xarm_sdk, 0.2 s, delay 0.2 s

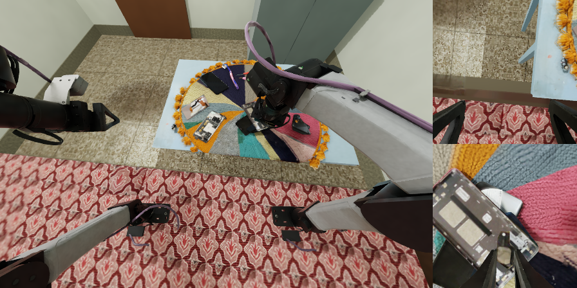R 353 -169 55, 32 -21 -92, -41 -91 6, 17. L 272 356 163, 44 -1 -90, 3 -100 2, 86. Camera 88 7 459, 36 3 -93, 2 -100 -2
right.set_servo_cartesian([353.3, -169.0, 55.0, 176.1, -22.1, -23.0])
right.set_gripper_position(164)
left.set_servo_cartesian([272.4, 355.9, 163.0, 178.5, -26.1, 2.3])
left.set_gripper_position(813)

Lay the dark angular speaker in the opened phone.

right.set_servo_cartesian([350.0, -170.3, 82.9, 179.9, -24.3, -24.5])
right.set_gripper_position(126)
left.set_servo_cartesian([272.2, 355.8, 162.7, 178.5, -26.1, 2.3])
left.set_gripper_position(818)
